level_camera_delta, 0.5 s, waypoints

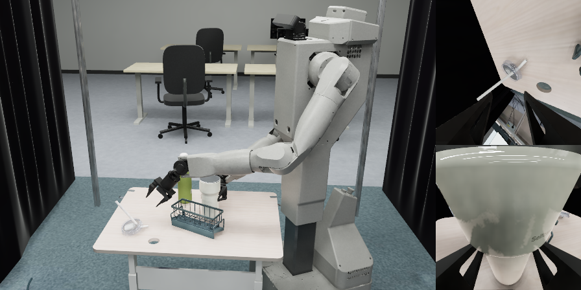R -36 913 1777, -31 8 -95, -95 0 31, 80. L -287 866 1661, -65 76 -2, 73 61 -30, 58. Camera 1012, 0 34 94, 100 0 0

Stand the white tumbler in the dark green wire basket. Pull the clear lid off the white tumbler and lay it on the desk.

R500500500500500500458 L668478447564482503501
